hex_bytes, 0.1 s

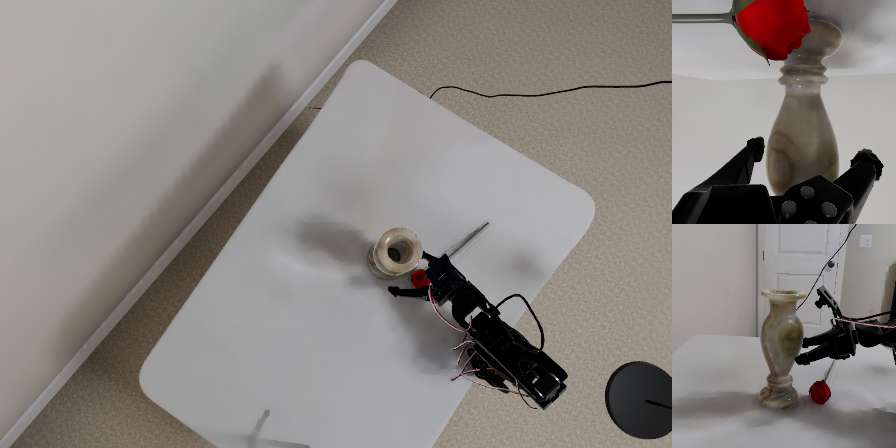R 135 873 80, -61 31 73, -76 0 -65, 70. Camera 975, 0 99 17, 100 0 0

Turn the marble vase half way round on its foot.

7B57FB79D81B8938FB78D
